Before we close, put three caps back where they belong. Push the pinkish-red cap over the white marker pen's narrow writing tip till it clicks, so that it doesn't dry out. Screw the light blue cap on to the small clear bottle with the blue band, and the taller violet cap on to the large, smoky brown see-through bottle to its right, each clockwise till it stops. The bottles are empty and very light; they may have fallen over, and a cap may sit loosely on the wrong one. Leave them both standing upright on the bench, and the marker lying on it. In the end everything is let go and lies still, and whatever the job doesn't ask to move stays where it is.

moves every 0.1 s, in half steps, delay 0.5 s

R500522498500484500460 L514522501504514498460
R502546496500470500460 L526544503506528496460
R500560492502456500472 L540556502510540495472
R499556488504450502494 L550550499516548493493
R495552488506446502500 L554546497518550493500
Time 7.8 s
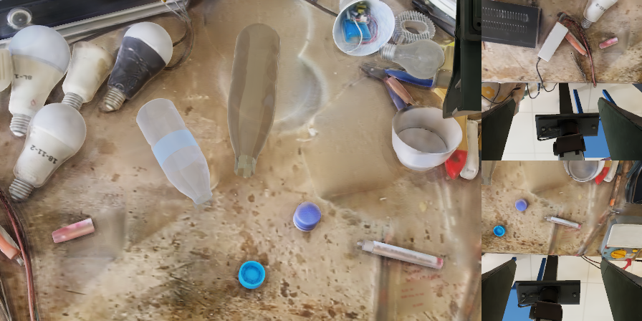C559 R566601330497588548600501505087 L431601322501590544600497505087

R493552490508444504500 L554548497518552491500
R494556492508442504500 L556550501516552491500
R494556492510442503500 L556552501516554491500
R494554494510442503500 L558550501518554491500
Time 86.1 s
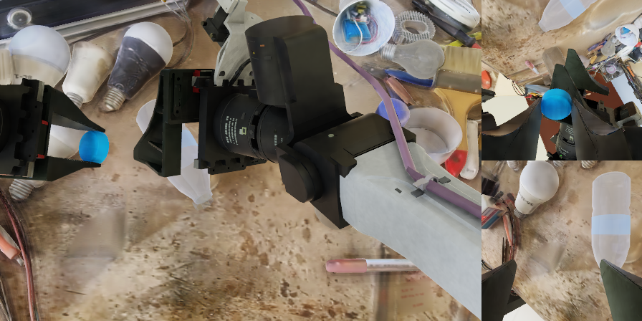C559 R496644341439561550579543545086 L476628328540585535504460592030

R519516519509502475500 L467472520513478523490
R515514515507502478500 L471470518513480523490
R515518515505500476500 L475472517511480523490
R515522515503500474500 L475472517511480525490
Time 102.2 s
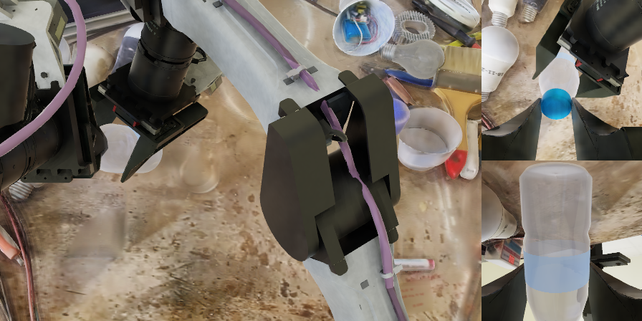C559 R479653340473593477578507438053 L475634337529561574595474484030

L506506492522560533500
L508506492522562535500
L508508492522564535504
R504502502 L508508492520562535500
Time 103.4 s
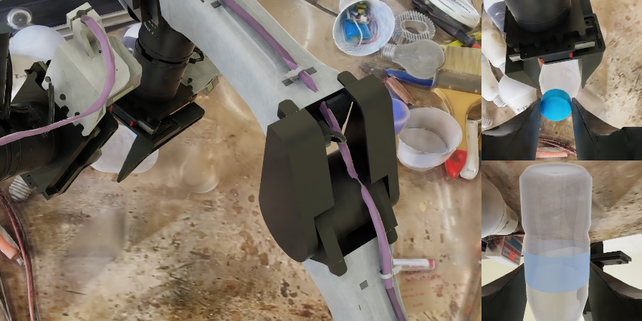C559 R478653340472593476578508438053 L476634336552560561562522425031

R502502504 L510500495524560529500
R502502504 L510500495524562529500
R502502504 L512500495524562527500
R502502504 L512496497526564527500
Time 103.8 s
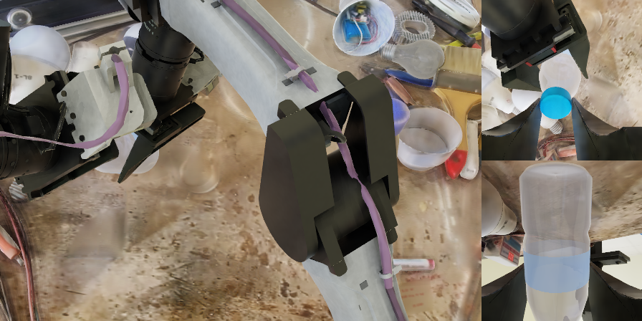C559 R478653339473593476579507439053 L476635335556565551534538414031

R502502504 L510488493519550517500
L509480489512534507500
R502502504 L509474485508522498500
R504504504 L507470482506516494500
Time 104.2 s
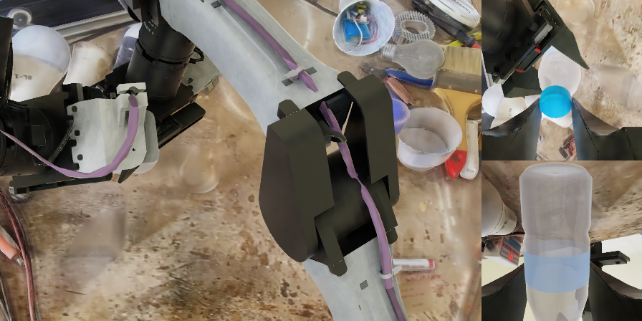C559 R478653339473593476579507439053 L476635335557569544510548413031

R504506506 L509472483504514492500
R506506506 L509474483504512492500
R506508506 L511474487504512492500
R504508506 L513476487504510492500
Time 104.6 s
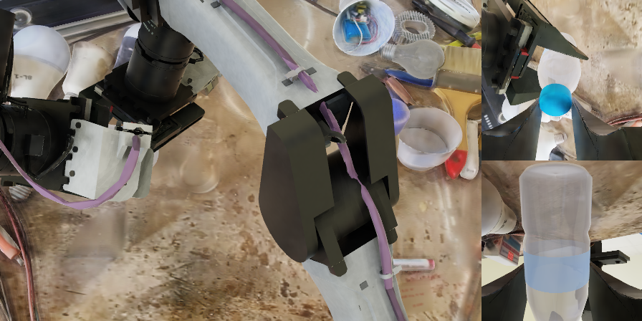C559 R478652339472593476579508439053 L475635335556572540491553416030

R506508504 L513476487504510492500
R506508504 L513476487503510490500
R506508504 L511476489504510492500
R506510506 L514478491504508492500
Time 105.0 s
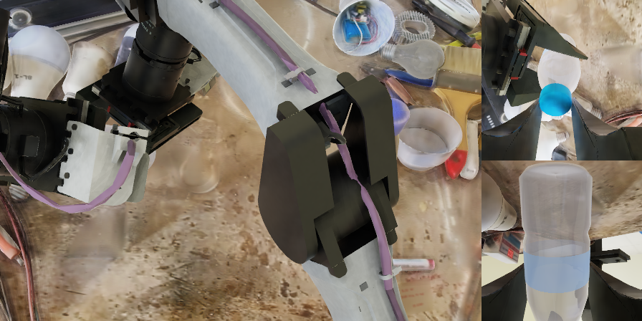C559 R477652339472593475579508439053 L474635334557573539489553416030

R506512508 L514482493504506492500
R506514508 L512484495502504494500
R506514508 L510486497502502494500
R506514508 L510486497502502494500
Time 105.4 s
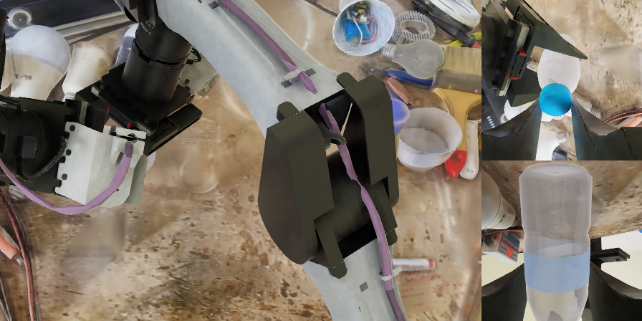C559 R477651338472593475579508440053 L474634334558572538488553416030

R506514508 L510486497502502494500
R506514508 L510488497502502494500
R506514508 L508488500502502496500
R506516508 L508490500
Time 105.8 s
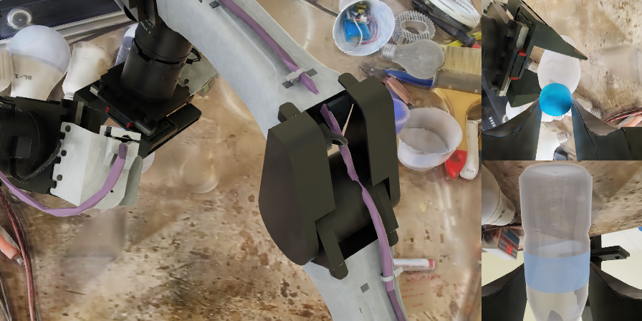C559 R477650337471592475579508440053 L474633333558572538488554416030

R506518508 L508492500
R506518508 L508492500
R506518508 L508492500
R506520508 L506494500
R504520508500502494490 L506494500
R506522508498502494490 L506496500
R505522510500502494490 L506498500
R503522512
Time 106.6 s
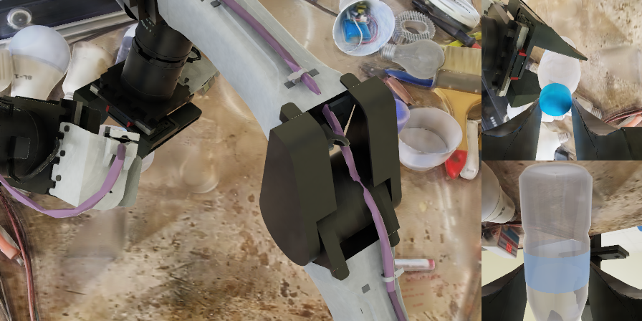C559 R477650337471592475580509440053 L474632333559571538488554417030

R503524512
R503524512500502494490
R503526510500502494490
R503526512
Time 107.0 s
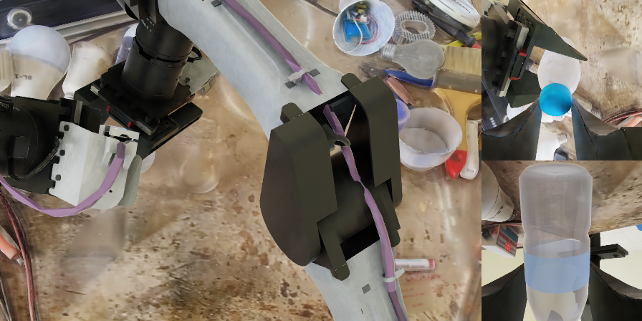C559 R477649337471592474580508440053 L475632333560571538488554417030

R503528510498504496490 L502506500
R503528510498504496490 L502504500
R503528510498504494490 L500504500
R503528510498504494490 L500504500
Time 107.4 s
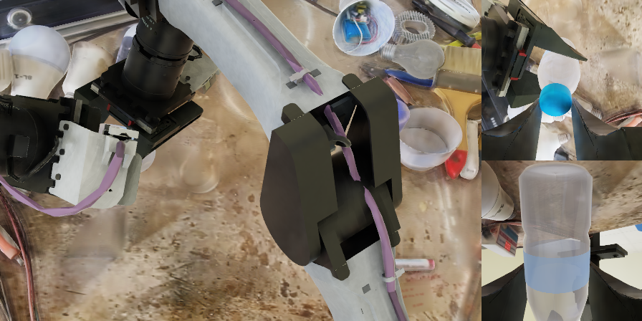C559 R477649337471592475580509440053 L475631333560571538489554417030

R501528510498504494535 L500504500500502500490
R501528510498504494535 L500504500
R501528510498504496529 L498506502
R498522498 L479514511500492508490
R496516494 L477516511501492510490
R498512492 L477516511499492510490
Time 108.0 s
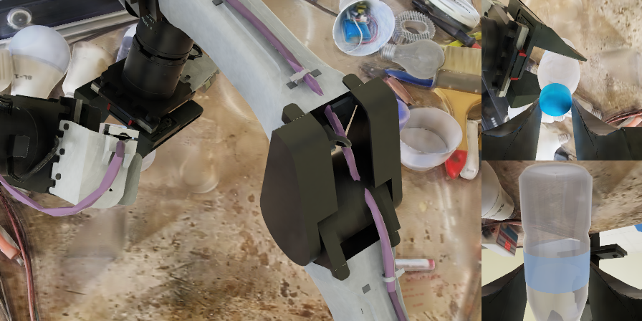C559 R477649337472593475580508440057 L475631332561570537489554417030

R498508492 L479514511499492510490
R510484491506496506500 L480514509498494508490
R520460493515496511500 L482514509498494508490
R532430492523496515500 L484512507498494506490
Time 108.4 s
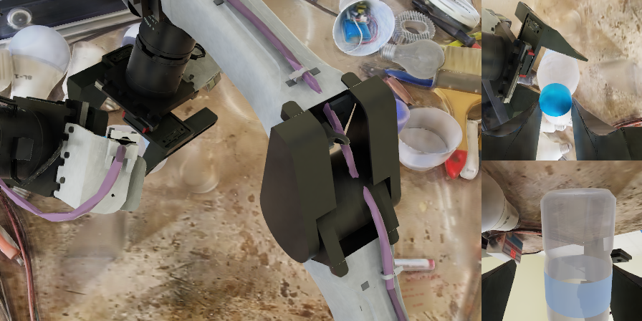C559 R478651340473593477578507438087 L478630331565568535488555417030

R536394496531496518500 L486510507500494506490
R536384500535496520500 L490506505
R538394500533496518500 L494506502
R531442522523496513500 L500504500488494505490
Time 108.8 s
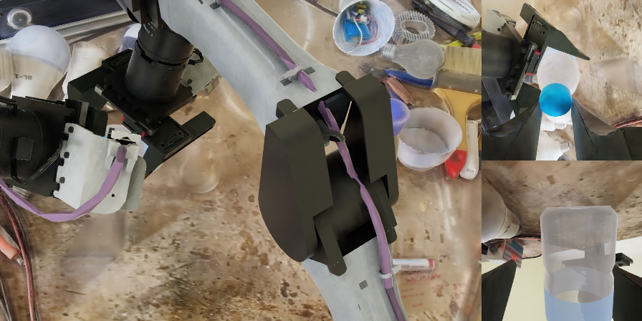C559 R479655340472593478578509438087 L477631331563569535487554417030

R523482547512496507500 L506504496476490509490
R513500545508494504500 L508498498478490509490
R532506536504494502500 L514490499478486509490
R553502521502494502500 L516488495475486511490
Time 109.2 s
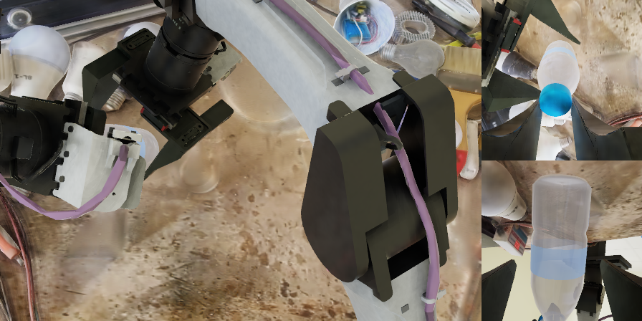C559 R482642341463593492576525440087 L476631332561570537487555417030

R551490515504494502500 L516492495478488509490
R532488504502494502500 L516492497476484509490
R509488489502492502500 L516492493471482512490
R501488488500494502500 L520490495467480514490
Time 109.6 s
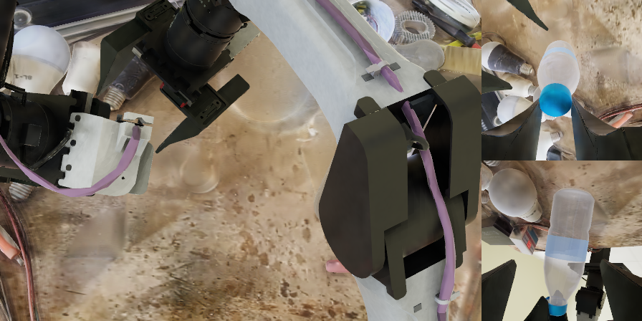C559 R487643349462592496576529441087 L476632332554579530489541410030

R499488486500494502500 L520492495465480516490
R499488486500494502500 L520492493467480516490
R499488486 L520492495467478516490
R499488488 L518504495473482514490
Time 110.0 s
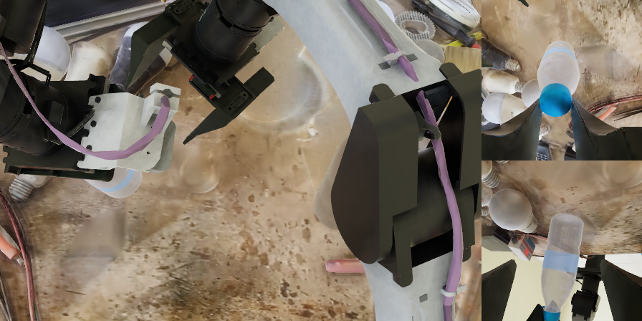C559 R492643352462592497575529441087 L477632331547585522492529405030

R497488490 L516516497482484509490
R498488494 L514520493486490507490
R498488496 L511516489490494505490
R500488496 L512516491494496502490
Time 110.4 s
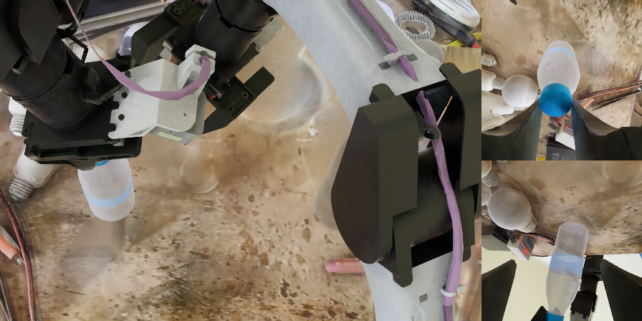C559 R493643352462593497576529442087 L479631330537593506499507400030

R500490498 L509516489
R500490498 L509522487
R500492500 L507526486
R500496500 L507520484
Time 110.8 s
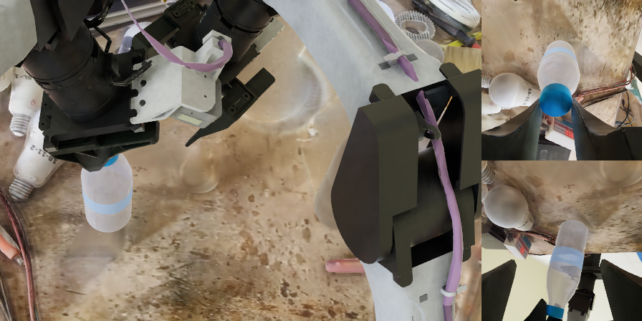C559 R493643351462592496577529443087 L480634332533594502504501400030

L507514484
L507510486
L509508485
L509506485
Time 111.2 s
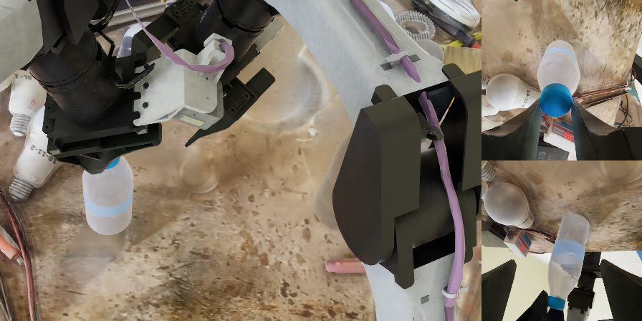C559 R493642351461592496577530443087 L480636332533594502506500400030

L507506486
L505504488
L503504490
L503504490
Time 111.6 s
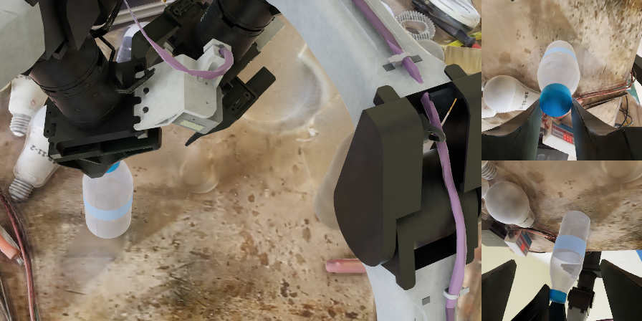C559 R493642351461592496577530443087 L480637332533594502506500400030

L504504492
L504504494
L502504494
L502504494
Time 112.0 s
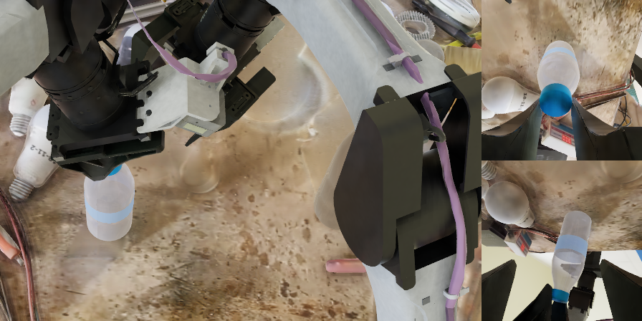C559 R493642351461592496577530443087 L480637331532595502506500400030

L502504496
L502504496
L502502496
L502502496
L502502498
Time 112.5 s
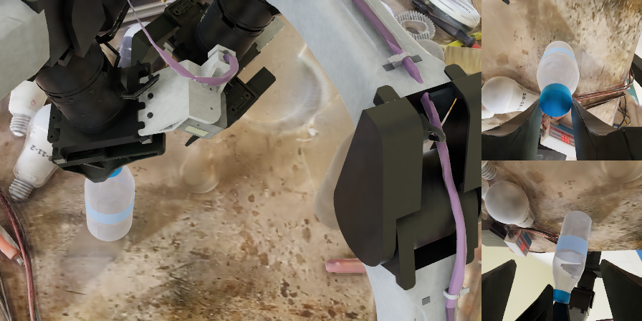C559 R493642351461592496577530443087 L481637331532595502506500400030

L504502498
L502502498
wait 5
L502502500498500500533
L502502500498500500533
L500498506502500502522
L495490512506500502500
L495490512506500502500
L495490512506500502500
L495490512506500502500
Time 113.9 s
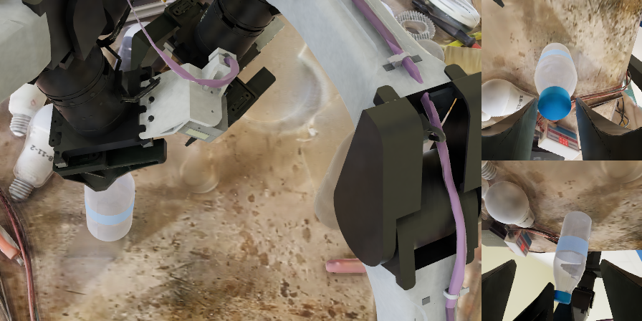C559 R493642351461592496577530443087 L482639329533594498505497400061

L493468510506500502500
L493446510506500502500
L495434510506500500500
L495434510506500500500
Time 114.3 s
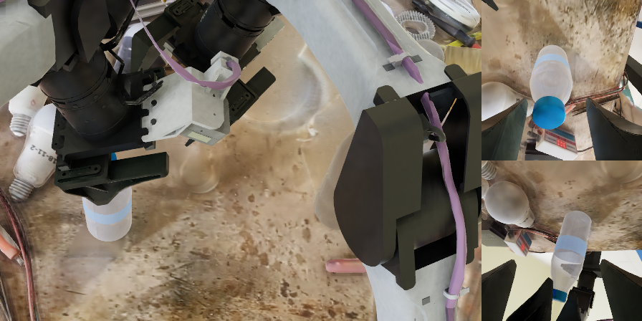C559 R493642351461592496577530443087 L482639329533594498505496400061

L485446491514500497500
L476454471524502495500
L474466465520500495500
L481470481516500497500
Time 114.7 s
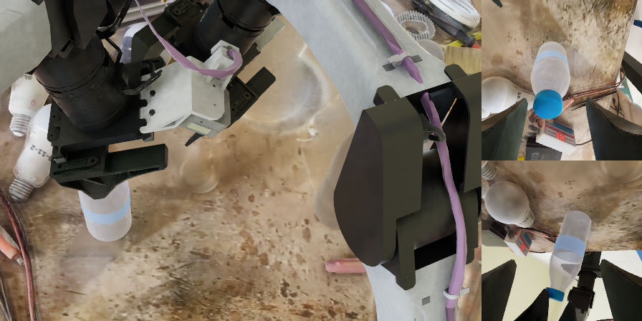C559 R493642351461592496577530443087 L481631329533594499505497400061

L488488497508500500500
L488504503
L488504503
L488504503
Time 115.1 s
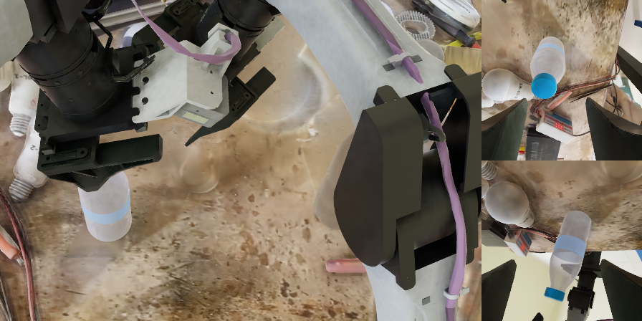C559 R493642351461592496577530443087 L480623324535594505505504400061

L492502500
L494498500
L496496500
L498494500
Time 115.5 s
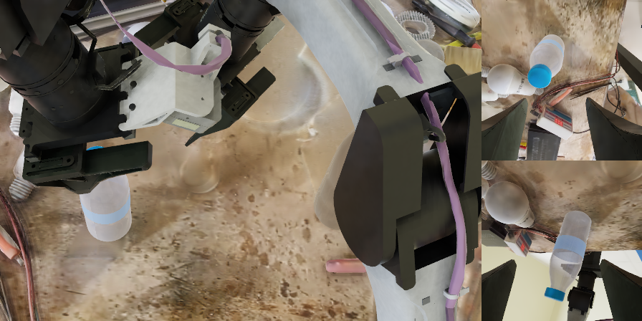C559 R493642351461592496577530443087 L479623324535593506505505400061

L500494498
L500496498
hold
hold
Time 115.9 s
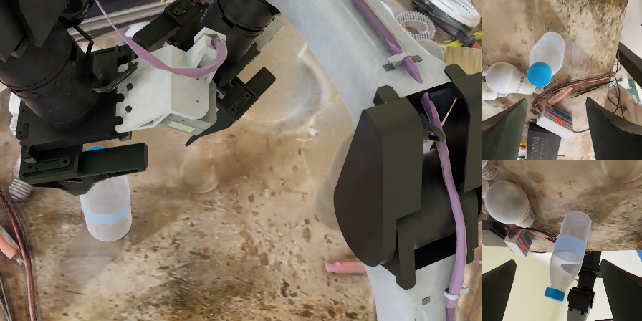C559 R493642351461592496577530443087 L478624325534594506505505400061

hold
hold
hold
hold
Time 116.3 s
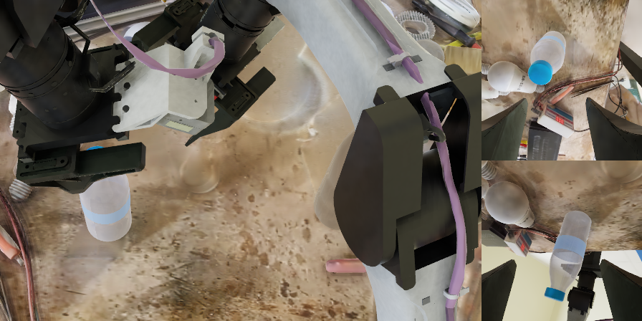C559 R493642351461592496577530443087 L478623324535593508505506400061

hold
hold
hold
hold
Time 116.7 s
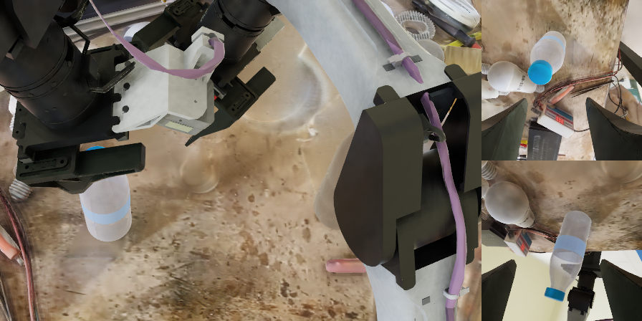C559 R493642351461592496577530443087 L478623324535593507505506400061

hold
hold
hold
hold
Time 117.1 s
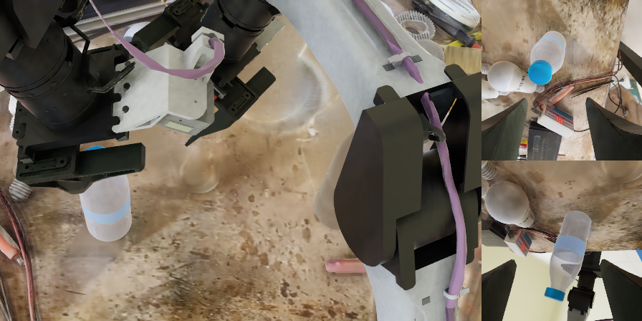C559 R493642351461592496577530443087 L478623324535593507505506400061

done
